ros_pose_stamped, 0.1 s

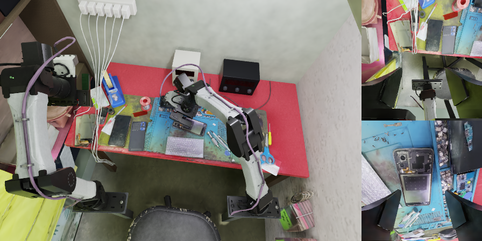R 377 -42 53, 13 22 -97, 94 -34 5, 87. L 275 348 313, 50 -2 -87, 0 -100 2, 87. Camera -115 -6 919, 48 0 -88, 3 -100 1
right_pose: {position: {x: 0.3774, y: -0.0417, z: 0.0534}, orientation: {x: -0.810, y: -0.572, z: -0.120, w: 0.052}}
right_gripper: {position: 0.0870}
left_pose: {position: {x: 0.2747, y: 0.3480, z: 0.3132}, orientation: {x: 0.966, y: 0.004, z: 0.259, w: 0.011}}
left_gripper: {position: 0.0870}

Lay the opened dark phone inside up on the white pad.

right_pose: {position: {x: 0.3728, y: -0.0402, z: 0.0513}, orientation: {x: -0.807, y: -0.576, z: -0.116, w: 0.057}}
